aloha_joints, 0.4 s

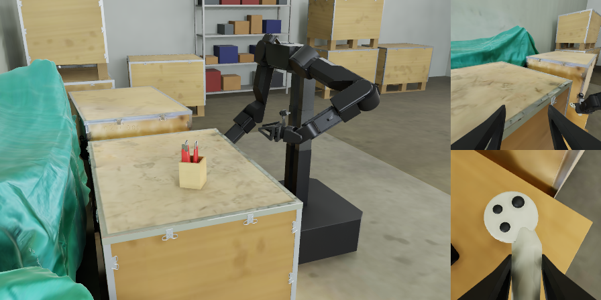R joints -7 7 13 -44 -54 -40 -5, 446 -339 -317, 40 -50 -77, -78 -63 0, 32. L joints -40 -68 -5 108 40 -18 42, 375 305 109, 71 -70 8, -70 -71 0, 49. Torso joints 118. Base. Camera 1114 1854 628, -32 -88 -34, -94 34 0
[-0.697, -1.189, -0.080, 1.878, 0.705, -0.318, 0.737, 0.49, -0.129, 0.126, 0.219, -0.771, -0.947, -0.690, -0.096, 0.32, 0.118, 0.000, 0.000, 0.000]

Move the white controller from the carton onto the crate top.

[-0.697, -1.189, -0.080, 1.878, 0.705, -0.318, 0.737, 0.50, -0.123, 0.128, 0.221, -0.778, -0.947, -0.693, -0.094, 0.15, 0.118, 0.000, 0.000, 0.000]
